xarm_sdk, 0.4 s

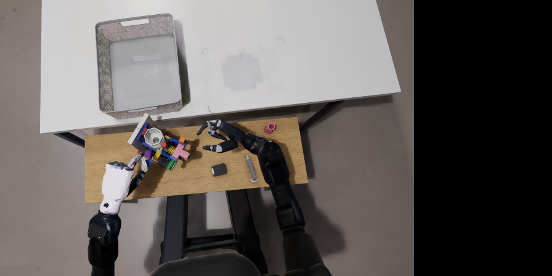R 394 -36 214, -34 78 52, 94 22 28, 35, tips -55 87 161, -59 141 173, -48 91 112, -66 101 104, -85 106 97. L 362 150 178, 57 -60 -56, 60 -15 78, 55, tips -5 85 164, -6 160 170, 13 109 112, 26 107 111, 47 108 113. Camera 208 -24 1061, 22 -3 -97, -16 -99 -1
right.set_servo_cartesian([394.4, -36.4, 214.4, 27.8, -53.8, -100.0])
right.set_gripper_position(320)
right.move_thumb(-55.0, 86.5, 160.7)
right.move_index(-59.1, 140.6, 172.6)
right.move_middle(-48.0, 90.7, 112.0)
right.move_ring(-65.8, 100.6, 103.9)
right.move_little(-84.5, 105.7, 96.6)
left.set_servo_cartesian([361.7, 150.2, 178.1, 125.4, 15.9, 54.7])
left.set_gripper_position(502)
left.move_thumb(-4.8, 84.6, 163.5)
left.move_index(-6.0, 159.8, 170.2)
left.move_middle(12.7, 109.1, 112.4)
left.move_ring(26.4, 106.5, 111.1)
left.move_little(46.8, 108.4, 113.3)

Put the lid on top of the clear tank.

right.set_servo_cartesian([354.8, 2.2, 260.1, 21.4, -43.3, -86.9])
right.set_gripper_position(369)
right.move_thumb(-54.9, 87.3, 160.5)
right.move_index(-59.1, 140.5, 172.6)
right.move_middle(-48.0, 90.7, 111.9)
left.set_servo_cartesian([343.6, 119.5, 227.5, 109.3, 24.3, 46.2])
left.set_gripper_position(82)
left.move_index(-6.0, 159.7, 170.2)
left.move_middle(12.6, 109.2, 112.4)
